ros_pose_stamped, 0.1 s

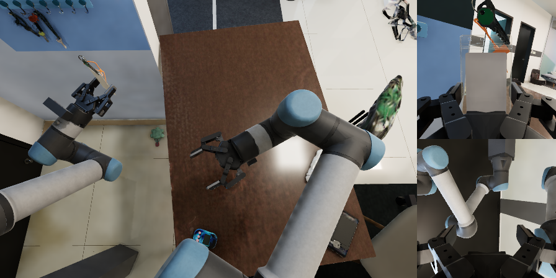R 584 -109 301, -75 66 -7, -66 -75 0, 85. L 746 298 243, 97 -23 6, -24 -96 15, 64. Camera 508 -160 846, 29 11 -95, 35 -94 0
right_pose: {position: {x: 0.5836, y: -0.1087, z: 0.3011}, orientation: {x: -0.686, y: 0.255, z: 0.638, w: 0.240}}
right_gripper: {position: 0.0848}
left_pose: {position: {x: 0.7463, y: 0.2977, z: 0.2429}, orientation: {x: 0.683, y: -0.028, z: 0.716, w: 0.142}}
left_gripper: {position: 0.0636}

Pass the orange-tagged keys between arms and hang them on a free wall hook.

right_pose: {position: {x: 0.5837, y: -0.1086, z: 0.3011}, orientation: {x: -0.686, y: 0.255, z: 0.637, w: 0.240}}
right_gripper: {position: 0.0849}
left_pose: {position: {x: 0.7893, y: 0.3590, z: 0.2372}, orientation: {x: 0.695, y: 0.014, z: 0.709, w: 0.118}}
left_gripper: {position: 0.0237}
